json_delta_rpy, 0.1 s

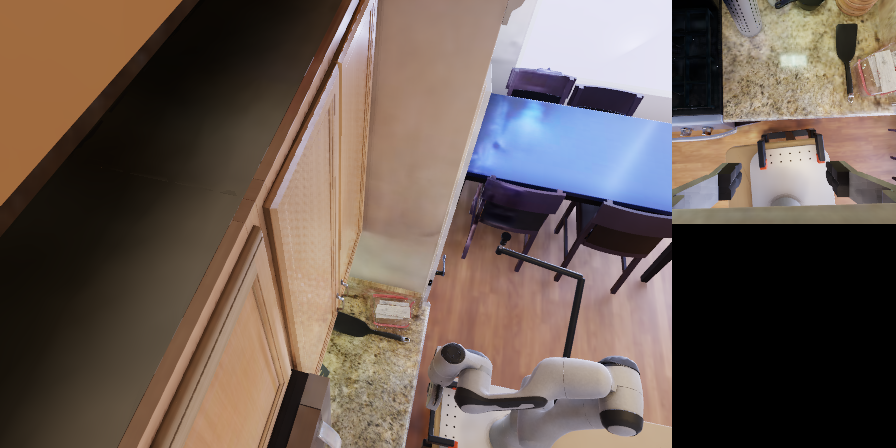R 340 -8 339, 6 2 -100, -4 -100 -2, 72. Camera 512 644 2039, 16 -58 -80, -96 -26 0

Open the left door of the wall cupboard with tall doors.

{"arm": {"position": {"x": 14.4, "y": -4.4, "z": 17.6}, "rotation": {"roll": -0.5, "pitch": -3.7, "yaw": -0.4}, "grip": 0.87}}
